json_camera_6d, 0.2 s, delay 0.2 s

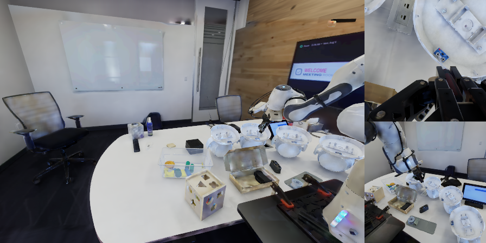R 554 64 1026, 3 72 69, 80 -43 41, 14. Camera 655, 3 -94 -35
{"arm": {"position": [0.554, 0.064, 1.026], "rotation": [-0.597, -0.546, 0.588, 0.802, -0.430, 0.414], "gripper": 0.014}}

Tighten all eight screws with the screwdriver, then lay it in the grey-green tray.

{"arm": {"position": [0.552, 0.065, 1.030], "rotation": [-0.592, -0.555, 0.584, 0.805, -0.426, 0.412], "gripper": 0.000}}
